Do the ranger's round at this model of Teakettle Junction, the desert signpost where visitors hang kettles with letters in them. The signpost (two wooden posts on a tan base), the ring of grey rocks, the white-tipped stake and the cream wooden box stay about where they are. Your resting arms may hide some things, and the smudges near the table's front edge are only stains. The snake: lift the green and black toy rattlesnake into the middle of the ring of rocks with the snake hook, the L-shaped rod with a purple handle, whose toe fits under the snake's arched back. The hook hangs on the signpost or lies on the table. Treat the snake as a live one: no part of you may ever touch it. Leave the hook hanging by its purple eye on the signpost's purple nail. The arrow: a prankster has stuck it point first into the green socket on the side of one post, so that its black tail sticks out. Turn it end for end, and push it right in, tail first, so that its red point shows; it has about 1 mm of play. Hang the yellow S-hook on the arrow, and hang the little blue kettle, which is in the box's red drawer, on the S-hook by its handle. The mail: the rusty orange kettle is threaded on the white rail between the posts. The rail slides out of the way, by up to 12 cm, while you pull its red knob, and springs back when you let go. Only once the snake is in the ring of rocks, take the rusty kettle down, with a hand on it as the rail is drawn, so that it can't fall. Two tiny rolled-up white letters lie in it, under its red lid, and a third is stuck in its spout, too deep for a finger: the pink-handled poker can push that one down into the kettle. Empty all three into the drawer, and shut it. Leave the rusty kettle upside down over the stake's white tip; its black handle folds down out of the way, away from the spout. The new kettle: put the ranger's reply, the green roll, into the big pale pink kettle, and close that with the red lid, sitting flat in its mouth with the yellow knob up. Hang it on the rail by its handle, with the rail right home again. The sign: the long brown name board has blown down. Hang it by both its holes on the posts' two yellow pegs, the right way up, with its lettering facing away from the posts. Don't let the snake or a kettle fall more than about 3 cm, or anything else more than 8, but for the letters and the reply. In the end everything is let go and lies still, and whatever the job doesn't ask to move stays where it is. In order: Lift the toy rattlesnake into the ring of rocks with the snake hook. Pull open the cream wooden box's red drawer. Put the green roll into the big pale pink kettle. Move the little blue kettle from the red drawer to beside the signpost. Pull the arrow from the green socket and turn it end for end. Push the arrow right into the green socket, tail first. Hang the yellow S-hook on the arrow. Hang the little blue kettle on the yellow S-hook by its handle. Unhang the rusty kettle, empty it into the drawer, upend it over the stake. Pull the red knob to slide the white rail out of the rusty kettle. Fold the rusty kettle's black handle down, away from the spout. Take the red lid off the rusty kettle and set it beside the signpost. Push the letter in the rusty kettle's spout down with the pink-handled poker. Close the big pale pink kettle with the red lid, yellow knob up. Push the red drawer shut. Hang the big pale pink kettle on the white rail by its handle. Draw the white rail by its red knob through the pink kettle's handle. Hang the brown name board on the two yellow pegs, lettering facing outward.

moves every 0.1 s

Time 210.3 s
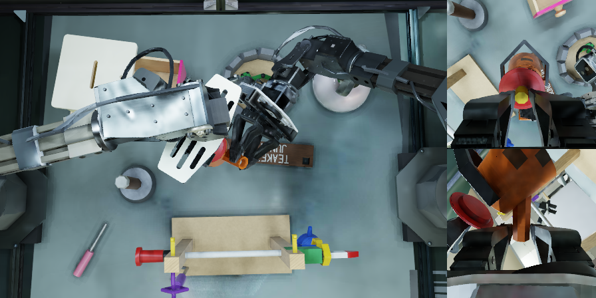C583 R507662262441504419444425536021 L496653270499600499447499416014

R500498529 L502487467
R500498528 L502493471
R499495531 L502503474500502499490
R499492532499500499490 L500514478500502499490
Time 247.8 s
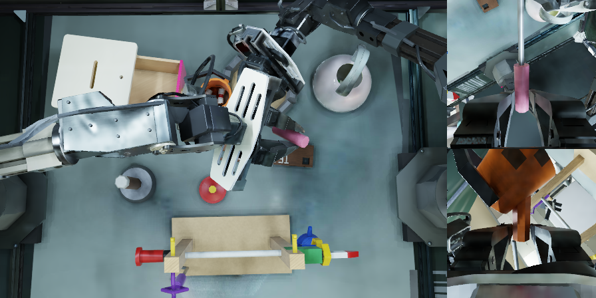C583 R509654282441504420444426538021 L529635269573569505469539413015

L467497472507516508490
L471500478506512506490
L469509480505511507490
L467513479505512507490
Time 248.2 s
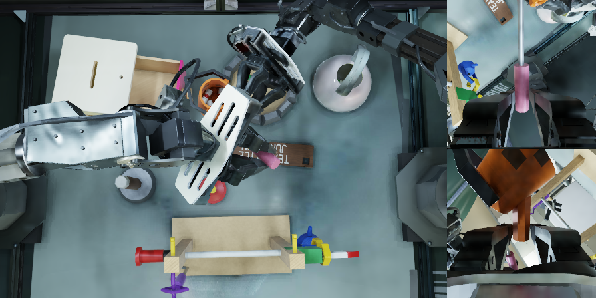C583 R509654282441504420444426538021 L517635262566575499451543424015

L466514480505512507490
L465515480505512507490
L464516481505512508490
L463519480505513508490
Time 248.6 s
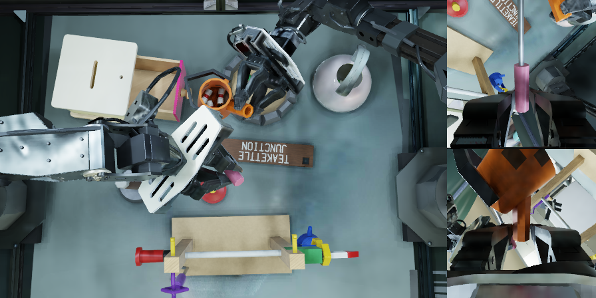C583 R509654282441504420444426538021 L505640257560580495437543435015

L462520481505513508490
L462520481505513508490
L462521481505513508490
L475516487503508506490
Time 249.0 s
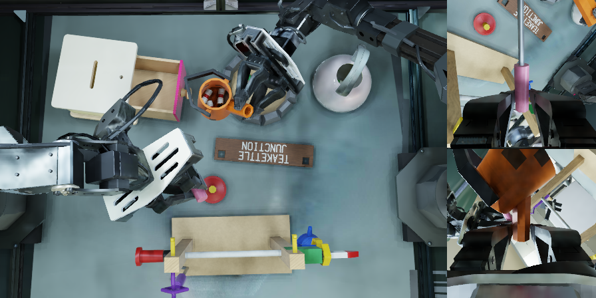C583 R509654282441504420444426538021 L492645252553585492426542448015

L475516487503508506490
L470519486505510507490
L464521482506513508490
L474517487504509507490
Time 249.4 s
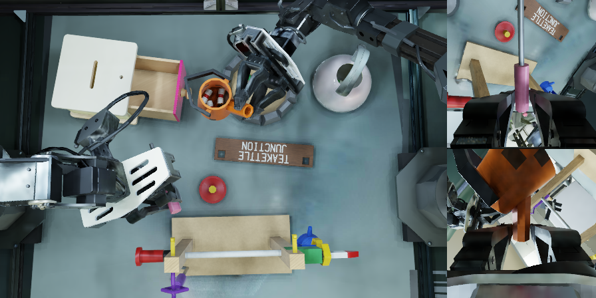C583 R509654282441504420444426538021 L482649248547588491418539458015

L475518487504509507490
L471522487504510507490
L465524483505512508490
L475519486504509507490
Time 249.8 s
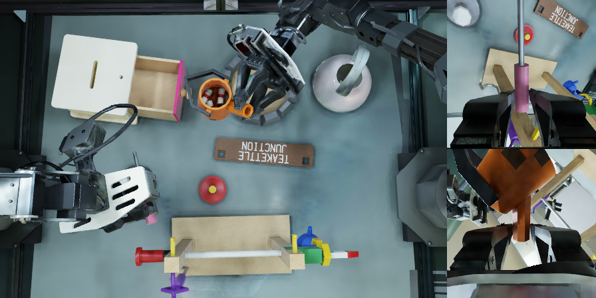C583 R509654282441504420444426538021 L472654244540591491412536469015

L475520486504509507490
L471523485505511508490
L466526482505513509490
L475520487504509507490
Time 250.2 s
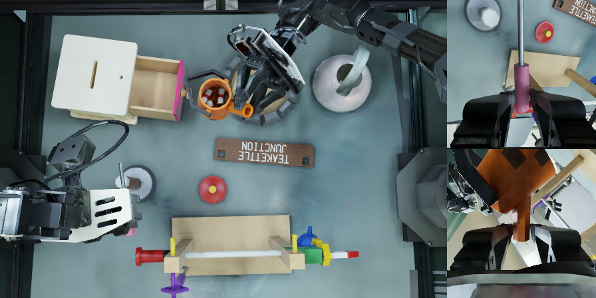C583 R509654282441504420444426538021 L463660239533594491407531481015

L476521486504509507490
L473525485504510508490
L469529480505512509490
L476523485504509507490
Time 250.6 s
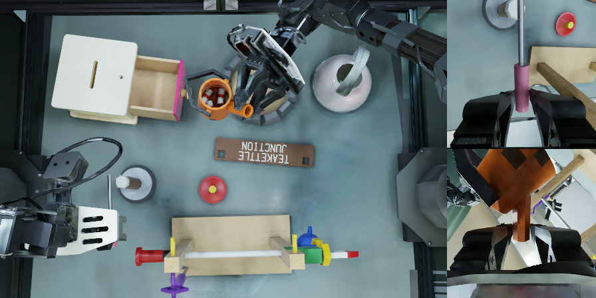C583 R509654282441504420444426538021 L455665234528596491404527492015

L477524486504509507490
L474527485504509507490
L470530482504511508490
L478524485503509506490
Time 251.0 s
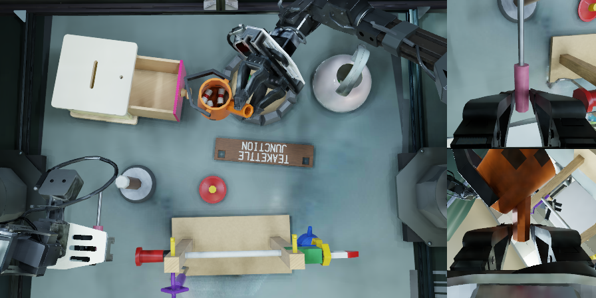C583 R509654282441504420444426538021 L446673228521597491402521506015

L479525487504509506490
L477529486504510507490
L472533483505512508490
L479527488504509507490
